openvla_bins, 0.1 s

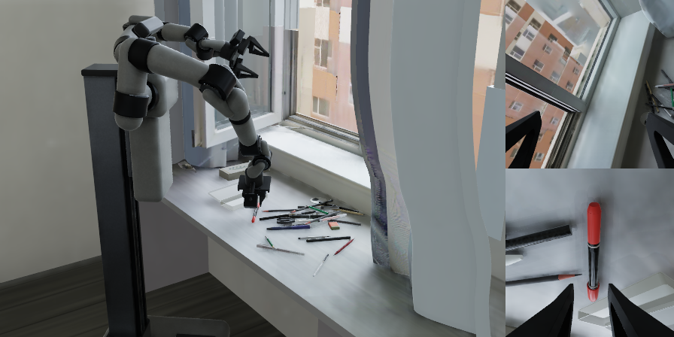R 10 112 1947, 5 76 64, -99 -4 13, 29. L 26 -339 1941, 91 40 -9, -40 82 -41, 89. Camera 822, 0 -94 -34

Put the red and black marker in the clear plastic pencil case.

129 128 128 128 128 128 83 128 128 128 128 128 128 252
